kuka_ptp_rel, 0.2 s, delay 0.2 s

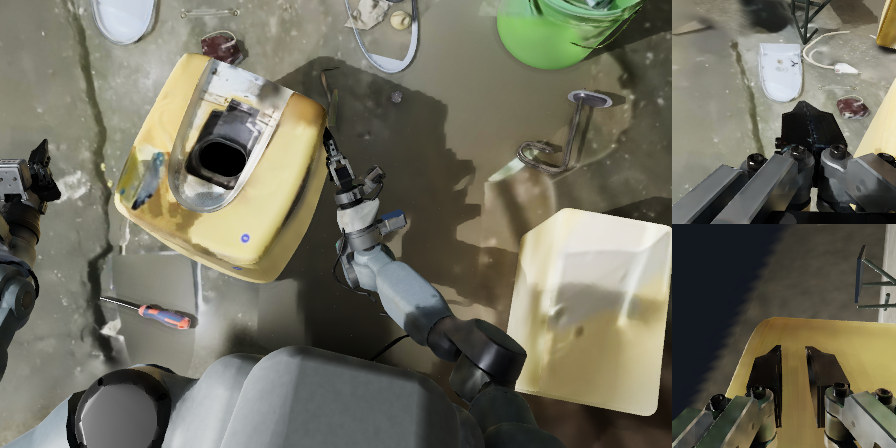R joints -38 89 -46 36 134 12 -69, 524 140 279, 75 53 40, 33 23 -92, 16. L joints 149 -45 -85 -122 -72 -2 -7, 337 568 433, 88 24 -42, 26 -97 0, 0. Camera 104 17 1443, 20 5 -98, 23 -97 0

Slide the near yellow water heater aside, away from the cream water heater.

R: PTP_REL {A1 0.25, A2 -0.31, A3 -0.28, A4 0.89, A5 -0.14, A6 0.01, A7 0.99}
R: GRIP(15.0)
